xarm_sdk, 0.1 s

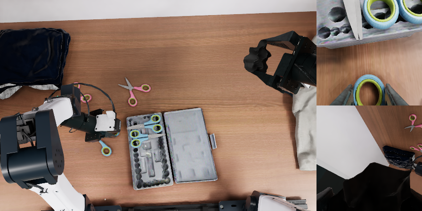R 325 -211 387, 61 51 -60, -79 41 -46, 68. L 276 182 14, -5 -61 -79, -100 6 2, 30. Camera 29 33 896, 36 -1 -93, -4 -100 0
right.set_servo_cartesian([325.1, -210.8, 387.2, -142.7, 41.2, -91.0])
right.set_gripper_position(633)
left.set_servo_cartesian([275.7, 182.1, 14.4, 178.4, -38.0, -92.3])
left.set_gripper_position(283)

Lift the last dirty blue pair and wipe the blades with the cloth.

right.set_gripper_position(258)
left.set_servo_cartesian([273.8, 181.8, 10.4, 178.2, -38.1, -93.2])
left.set_gripper_position(401)
